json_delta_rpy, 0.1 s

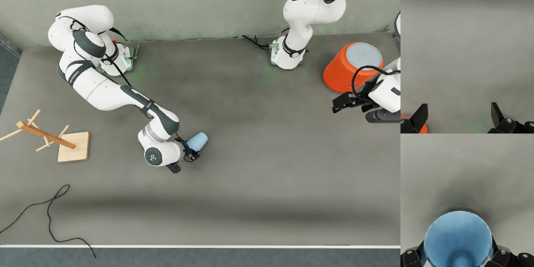R 543 -46 35, -33 32 -89, -70 -72 0, 78. L 542 489 440, -5 -2 -100, 0 -100 2, 89. Camera 820 42 1047, -33 -4 -94, 1 100 -5

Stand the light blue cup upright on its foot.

{"right": {"grip": 0.43}}
